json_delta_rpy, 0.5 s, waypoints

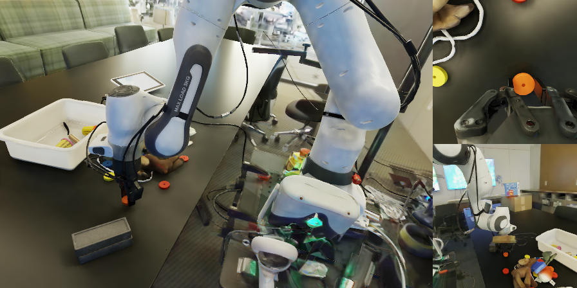R 524 154 29, 2 1 -100, -86 50 -1, 35. Camera 182 641 604, 17 -83 -52, -95 -28 14

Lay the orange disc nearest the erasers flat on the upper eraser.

{"arm": {"position": {"x": -8.7, "y": 71.3, "z": 93.3}, "rotation": {"roll": -0.3, "pitch": 1.3, "yaw": 0.3}, "grip": 0.00}}
